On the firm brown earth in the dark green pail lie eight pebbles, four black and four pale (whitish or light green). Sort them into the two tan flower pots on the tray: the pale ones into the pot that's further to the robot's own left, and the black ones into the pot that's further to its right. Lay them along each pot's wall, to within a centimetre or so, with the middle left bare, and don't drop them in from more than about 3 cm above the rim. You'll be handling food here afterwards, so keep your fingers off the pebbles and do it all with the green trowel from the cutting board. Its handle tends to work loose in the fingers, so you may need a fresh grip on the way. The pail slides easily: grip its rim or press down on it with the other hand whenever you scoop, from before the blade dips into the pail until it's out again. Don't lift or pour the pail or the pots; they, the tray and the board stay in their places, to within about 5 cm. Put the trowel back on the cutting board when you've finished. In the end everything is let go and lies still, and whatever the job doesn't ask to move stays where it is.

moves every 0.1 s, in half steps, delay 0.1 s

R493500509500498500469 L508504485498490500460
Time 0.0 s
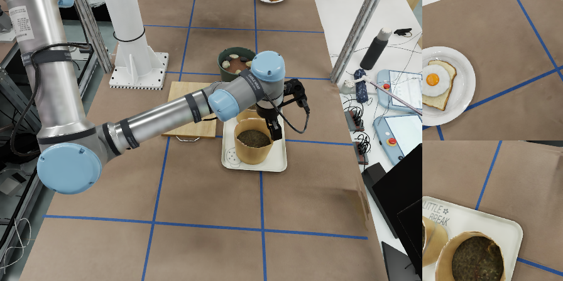C556 R541686385521597514523509403087 L547692685521597485454496411088

R484502516500496498469 L516508468494482501460
R470502532498492498469 L532516434488462503460
R458504548498488496490 L545522406482446504490
R442504566495484495478 L555530378479432507460
R429506579495482493492 L563534359475422507470
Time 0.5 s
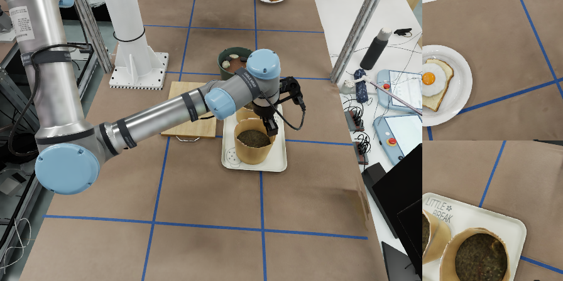C556 R538687388521597514526508404060 L550694678522596484467492406057

R418506589495480493500 L563536345471416510485
R411508596495478493500 L560536337469414510487
R408510600495476493500 L555536330465414512489
R406514602495476491500 L549536327465414512500
R404520605497476490500 L542536321464414515500
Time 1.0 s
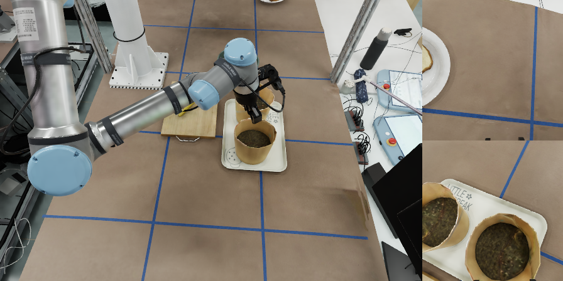C556 R526688401523596514536505407057 L559699656525595480510477403034

R404524605499476490500 L536534320462416517500
R406532602499476492500 L528532317462418519500
R408538602501476492500 L521532316460418519500
R410546600501476492500 L513530315458420521500
R411552598503476492500 L509528313459420523500
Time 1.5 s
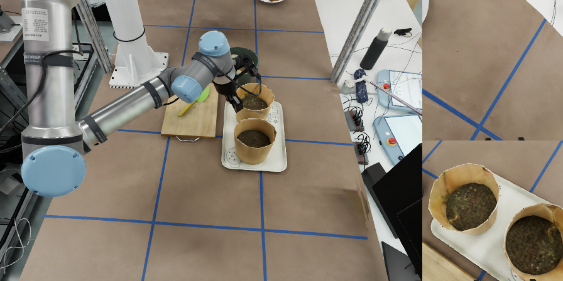C556 R512693417526595516548501412057 L565704629527593473552463423034

R413560595505476491485 L501526312457422526500
R415564593505476491485 L497524313457424528500
R415568593507476491485 L489520312457424530500
R417570591507476491490 L483516313458426531500
R417572591507476491493 L475514312456426534500
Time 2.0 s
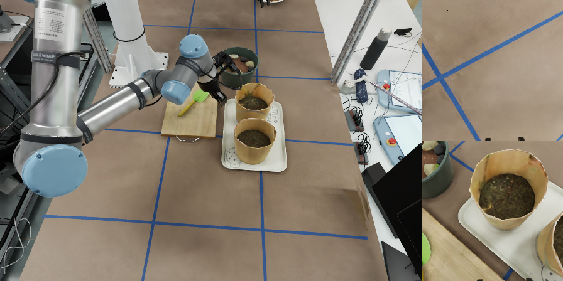C556 R499702431528594521559501419045 L565708601528589465582459460034

R417572591507478491500 L471512312456428536500
R417574591507478493500 L465510313454428536500
R416576589507478493500 L461508315454430538500
R416576589507478493500 L455506316455432542500
R416578589507478493500 L449504319455432544500
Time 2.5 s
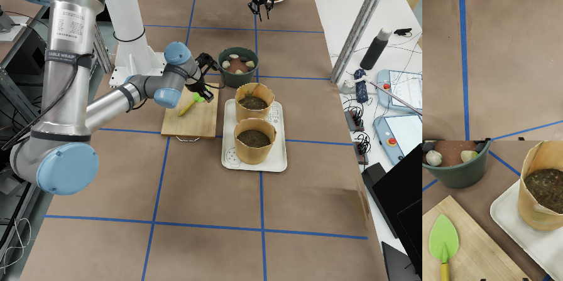C556 R486713445529592528568501427042 L561710573527585455596471503034

R418576587507478493500 L443502320456434548500
R420574585507478493500 L437500320456434550500
R427566578507480493500 L436498329458438548500
R434560571505482493500 L437498335460440547500
R447548559505486495500 L446498362465450541500
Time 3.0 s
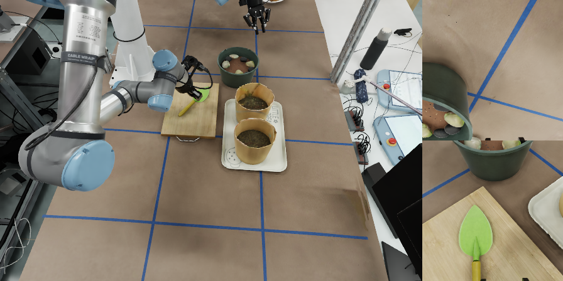C556 R474724457528590534576501435042 L552711547525580445592499540034

R458538548503488496500 L455498385472460534500
R472524532504492498500 L470498421481474523500
R484514520 L482498450488484514500
R491508511 L491498473493492507500
R497504506 L494498485496496502500
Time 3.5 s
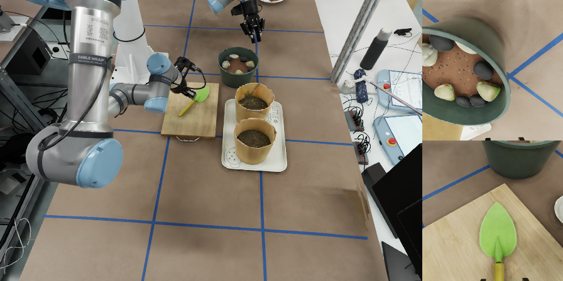C556 R469730464528588537579500439042 L546710531524576439581519555034

R499502504 L497500492
L497500494
hold
hold
hold
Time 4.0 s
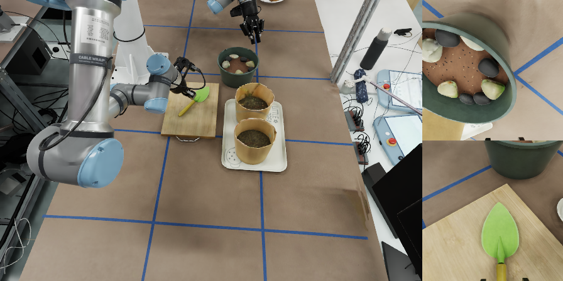C556 R468730464528588538580500440042 L546710530524575438580521556034

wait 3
R498522498 L502522504
R498542498 L501544506
R496572499 L501574508
R496596499 L501598508
R496596499 L501596506
R498588498 L500590504
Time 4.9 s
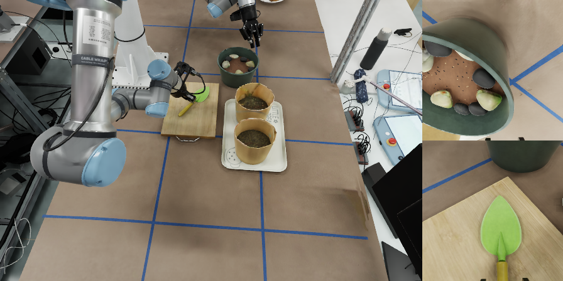C556 R468737464528588538580500440042 L546718530524575438580520556034

R498562498 L500564502
R500540500 L500540500
R500522500 L500522500
R500510500 L500510500
R500506500 L500504500
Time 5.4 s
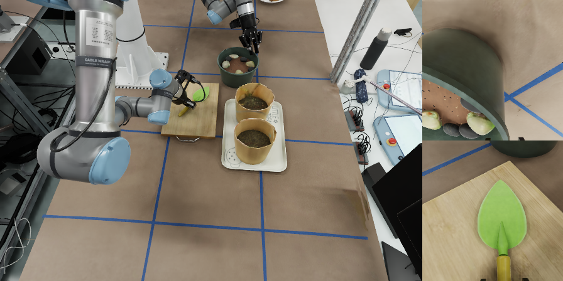C556 R468746464528588538580500440042 L546727531524575438580520556034

hold
hold
hold
hold
hold
R500498500500500500460 L500500500500500500466
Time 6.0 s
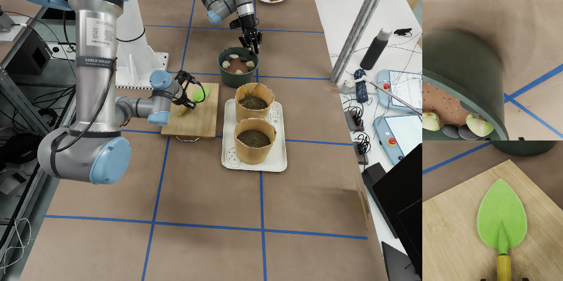C556 R468747464528588538580500440042 L546728531524575438580521556034

R500498500500500500460 L500500500500500500466
R500498500500500500460 L500500500500500500466
hold
R500498500500500500467 L500500500500500500474
R500498500498500500481 L500500500500500500489
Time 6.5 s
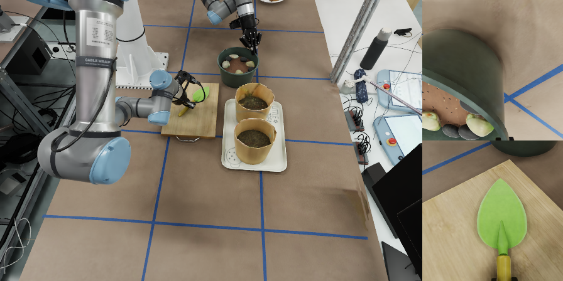C556 R468747464528588538580501440018 L546728531524575438580521556009

R500500498498500500483 L500500500500500500493
R500500498498500500483 L500500500500500500493
R500500498500500500483 L500500500500500500493
hold
hold
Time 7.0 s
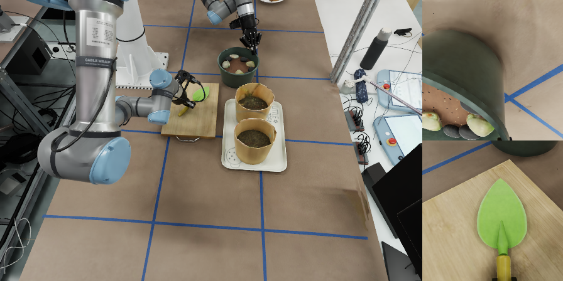C556 R468747464528588537580500440017 L546728531524575438580521556007

hold
hold
R500478502
R502456502
R520404514491500507490
R539360525481500512490
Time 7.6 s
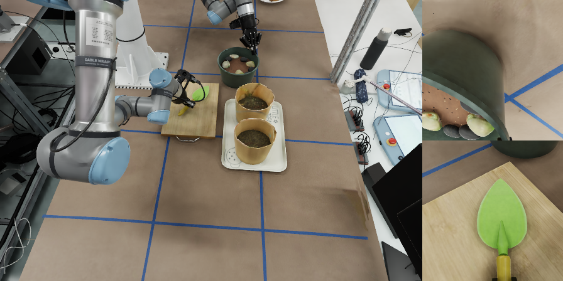C556 R468745464528588538580500440017 L546728531524575438580521556007

R556324545475506523490
R569300566469512530490
R557318586476536537490
R541340600485556538490
R518382613497580539490
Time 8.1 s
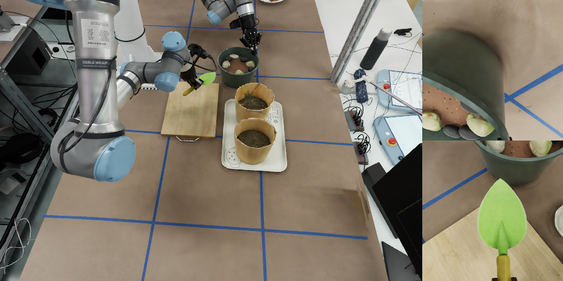C556 R476721472519595525576502435017 L546728531524575438580521556007

R501418623506598535490
R499444635512610533490
R502458645518618530490
R513466654520622530490
R528468658520626530490
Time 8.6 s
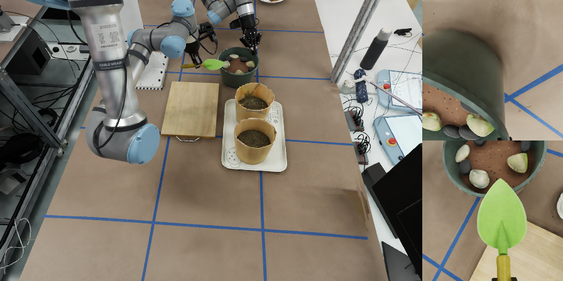C556 R477708491512597521534516407017 L546728531524575438580521556007

R550466659520626530490
R566464659520626530490
R586462653520624530490
R605458644520622528490
R619468628519612526490
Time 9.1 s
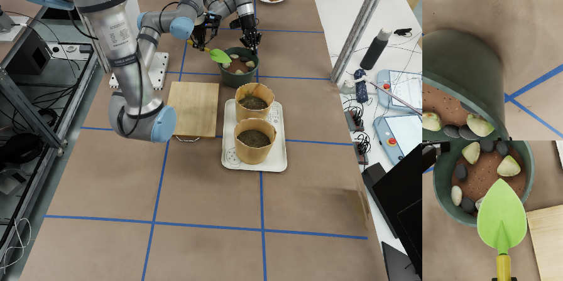C556 R485704514511597523468526409017 L546728531524575438580521556007

R629478615517604524490
R618500588512578519490
R603518568510554513490
R572518543505532507490
R546516527502518504490
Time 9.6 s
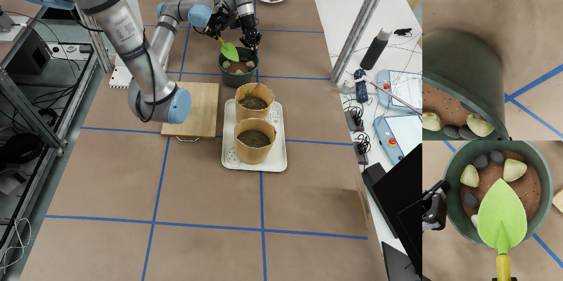C556 R502702530512596525427526437017 L546728531524575438580521556007

R526508515502508502490
R515502506
R508500503
R504498501
R502498502
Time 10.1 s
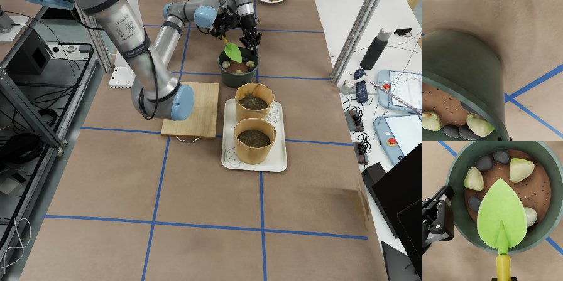C556 R506704533512596526423526441017 L546728531524575438580521556007

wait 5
R500522498498500500490
R502542498
R501568496496502499490
R500588496
R497582494
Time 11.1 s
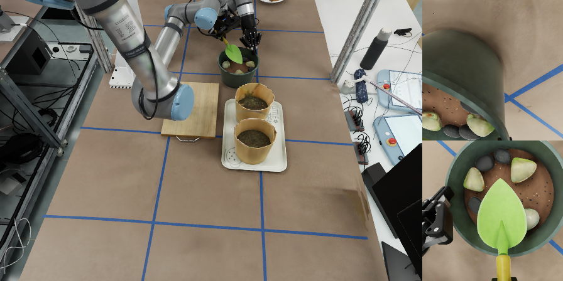C556 R507707533513596525423526441017 L546728531524575438580521556007

R498572496
R494558487493500495490
R493548477491500489490
R494536465489500489490
R493528457489500489490
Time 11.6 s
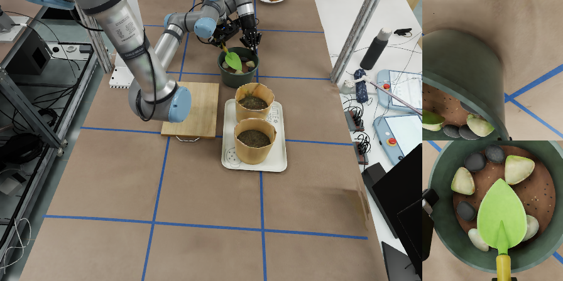C556 R507717531515596523423526441017 L546728531524575438580521556007

R494520452491500491490
R494518450493500491490
R494516448493500493490
R496516448493500493490
R496510454496498497490
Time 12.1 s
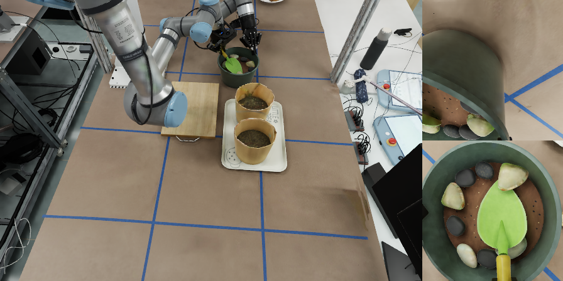C556 R506720525520596518425527440017 L546728531524575438580521556007

R497506460
R495504474490494503490
R494504487482492504490
R491504493467486508490
R488504501453480512490
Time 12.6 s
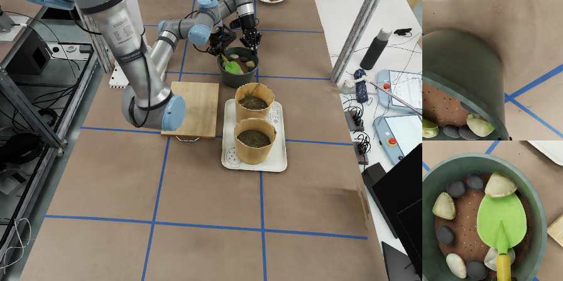C556 R506721520520597514426525438017 L546728531524575438580521556007

R487504506443480509490
R483504510436480508490
R484502516437486496490
R484502520440490487490
R487496526451494480490
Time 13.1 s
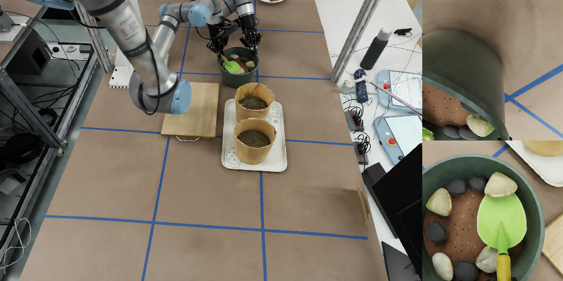C556 R505722521517598488431503427017 L546728531524575438580521556007

R487492528461496477490
R491492523473496481490
R494494517484498488490
R495498511491498493490
R497500504
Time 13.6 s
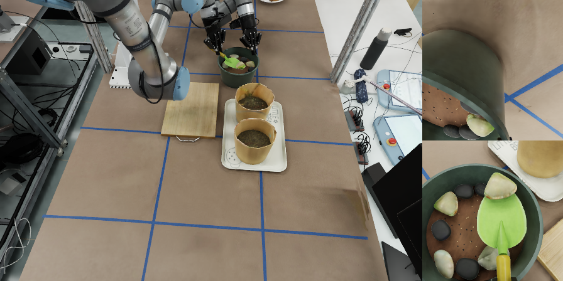C556 R503721524527592471433496426017 L546728531524575438580521556007

R496502502
R496502500
hold
hold
hold
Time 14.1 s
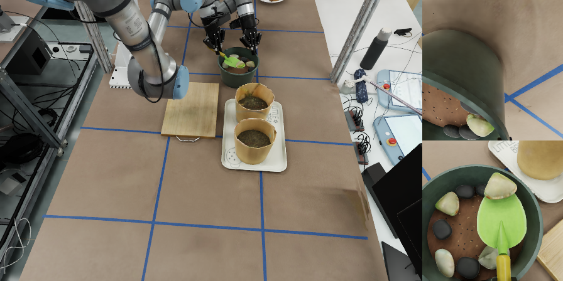C556 R503721524528591469433495426017 L546728531524575438580521556007

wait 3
R502486500501502496490
R502472500501502490490
R514448486502508482490
R525428473503516475490
R547434442501530480490
R568444415502544484490
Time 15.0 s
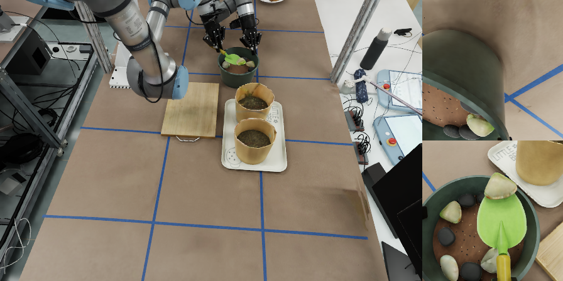C556 R504716523532589469431500428017 L546728531524575438580521556007

R589460388501554490490
R603472372501562494490
R611480359501566496490
R616486350500568498490
R621490342500570500490
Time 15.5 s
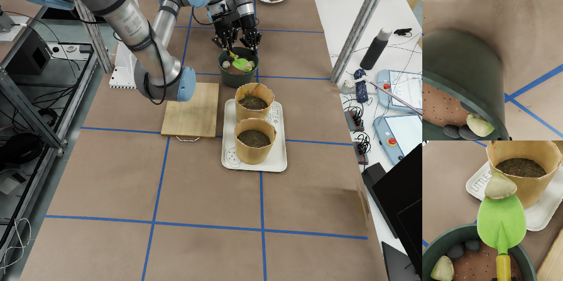C556 R517710508528588461414505449017 L546728531524575438580521556007

R623490336500570500490
R619492338500566500490
R615492341502562500490
R596502361510552503490
R580512383519542506490
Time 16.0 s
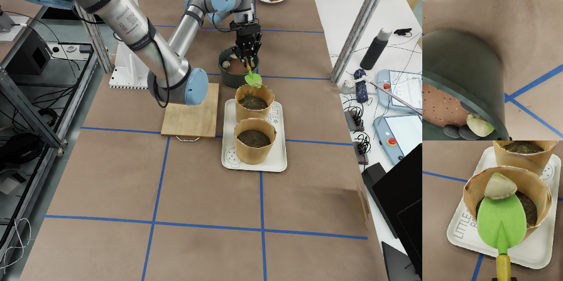C556 R534709485513588455402505482017 L546728531524575438580521556007

R556522416531528508490
R537530441542516511490
R523524459549508508490
R514516468555504507490
R509506473555500507490
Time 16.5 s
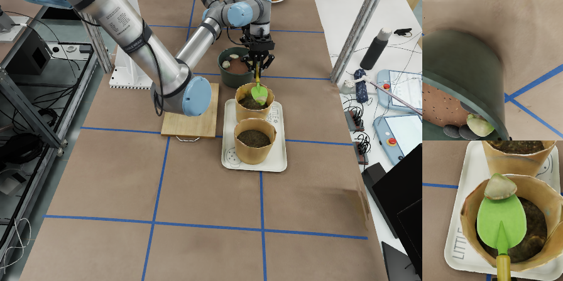C556 R542712472503595469400502497017 L546728531524575438580521556007

R505500473554498509490
R503500473550494514490
R501500474547490518490
R501500476541488523490
R501502476535486526490
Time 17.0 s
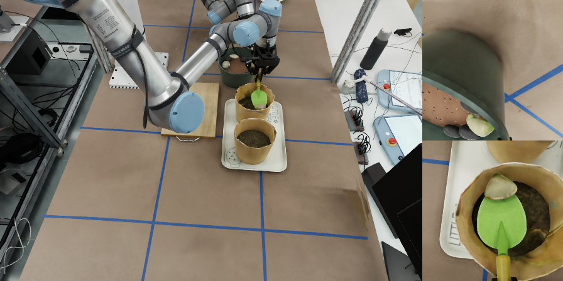C556 R543713469497600496400497495017 L546728531524575438580521556007

R499502478530484527490
R500502480524482527490
R500502482519482526490
R502500484517482526490
R498496496514486518490
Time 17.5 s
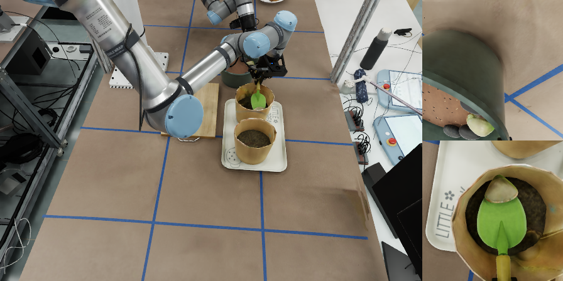C556 R542714466482598510402484485017 L546728531524575438580521556007

R493494509512490513490
R480476521525494507490
R469460528537498503490
R467454530538500501490
R466454530534500502490
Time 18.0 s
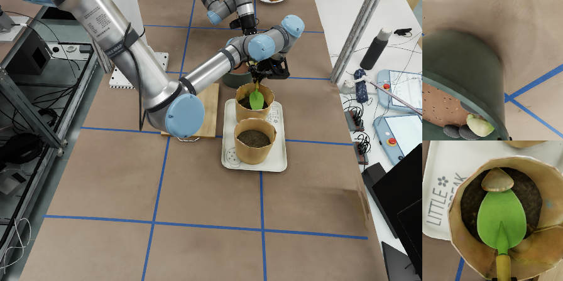C556 R540712468475595519405479478017 L546728531524575438580521556007

R475464523522500501490
R484476514514500500490
R493486507508500499490
R496492502
R500496498
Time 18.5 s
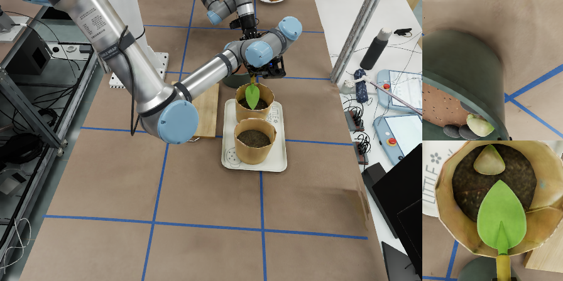C556 R537707472474592530405481476017 L546728531524575438580521556007

R500496498
R502498498
hold
hold
hold
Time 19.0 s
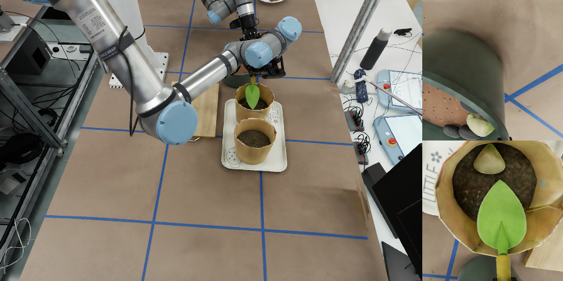C556 R537707472475592531405482476017 L546728531524575438580521556007

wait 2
R500492504495508495490
R499484510493514489490
R499466522481524478490
R498452534472530471490
R496436545458528469490
R496424549446526468490
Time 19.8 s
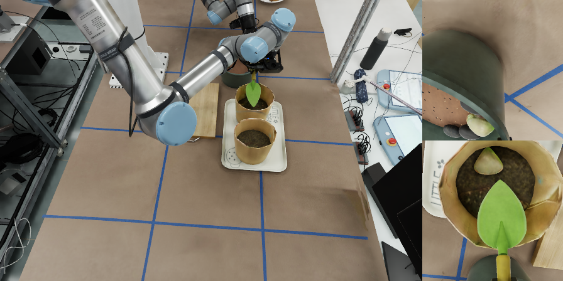C556 R537703473485595526402488485017 L546728531524575438580521556007

R467428557452496472490
R435438560459466477490
R402458553474434483490
R377474546485410490490
R367486531493394495490
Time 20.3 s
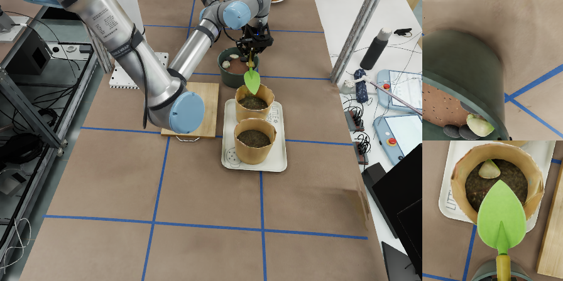C556 R531694481498600504402499481017 L546728531524575438580521556007

R361494519498386498490
R367498500498382500490
R374500490500380500490
R386500478500382500490
R397500468500382500490
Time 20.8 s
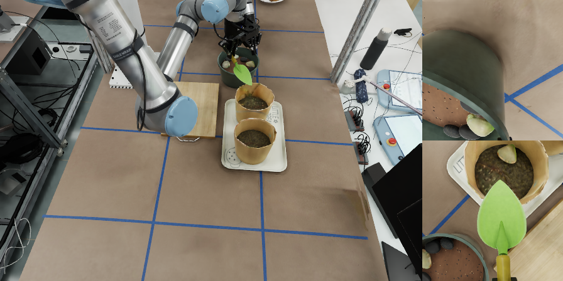C556 R512692483498600501429500430017 L546728531524575438580521556007

R414502460500384500490
R426502455500384500490
R445502450500384500490
R459502445500382500490
R477500444500380500490
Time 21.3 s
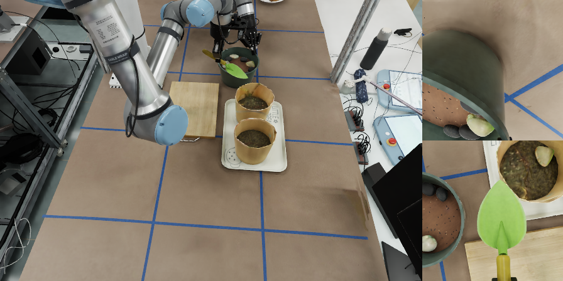C556 R500693477498600500482500402017 L546728531524575438580521556007

R491500443500380500490
R511500446500380500490
R526500448500380500490
R541500459500382500490
R554500467500382498490
